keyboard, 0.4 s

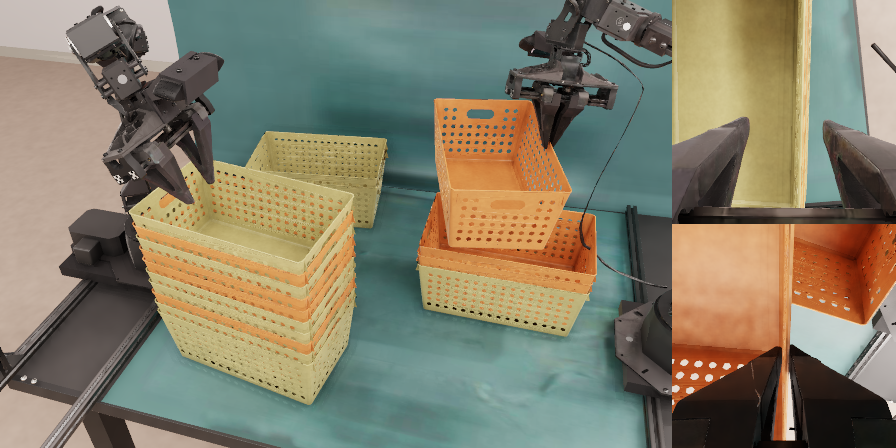R 310 480 837, -14 97 -22, 99 14 -3, 2. L -188 421 648, 43 90 -10, -42 10 -90, 38. Camera 807, -2 60 80, 100 4 0

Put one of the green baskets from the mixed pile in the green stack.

R> a4 r4 w16 q16 x2
